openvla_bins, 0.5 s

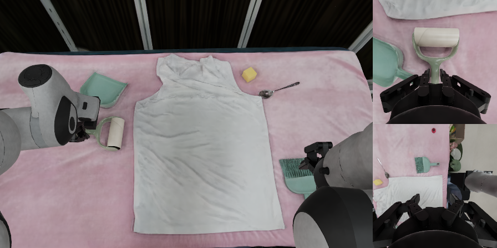R 240 130 518, 1 39 92, 1 92 -39, 85. L -328 21 861, -2 38 92, -3 92 -38, 28. Camera 846, 0 -38 -93

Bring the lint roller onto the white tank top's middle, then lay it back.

128 128 128 128 128 128 255 128 128 128 128 128 128 167
